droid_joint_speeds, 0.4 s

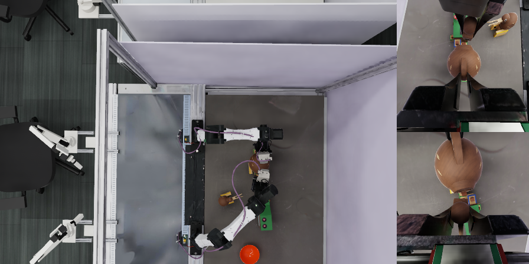R joints 43 119 109 -48 -20 -37, 350 61 139, 11 59 -80, 99 -10 6, 29. L joints 1 103 88 -70 56 84, 354 196 169, 7 -83 -55, -100 -9 0, 13. Camera 56 289 2009, -3 2 -100, 100 1 -3

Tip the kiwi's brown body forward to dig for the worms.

[0.00, 0.00, 0.01, -0.01, 0.00, 0.00, 1.00, 0.00, 0.00, 0.00, 0.00, 0.00, 0.00, 1.00]
